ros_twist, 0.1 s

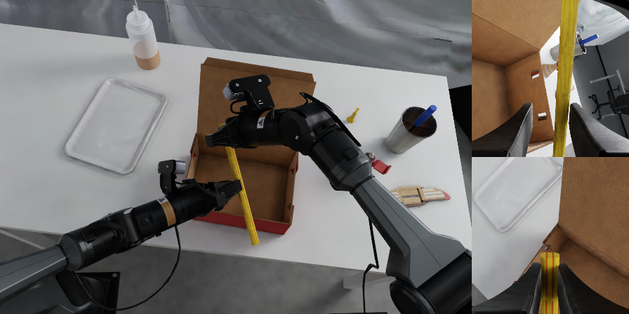R 327 47 244, 29 54 -79, 56 -76 -32, 13. L 238 28 184, 59 -74 -32, -21 -53 82, 31. Camera -2 14 851, 42 2 -91, 14 -99 5

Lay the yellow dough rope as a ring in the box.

right_twist: {linear: {x: 0.000, y: 0.000, z: 0.004}, angular: {x: 0.00, y: 0.00, z: 0.00}}
right_gripper: {position: 0.000}
left_twist: {linear: {x: 0.008, y: -0.006, z: -0.003}, angular: {x: 0.00, y: 0.00, z: 0.00}}
left_gripper: {position: 0.032}
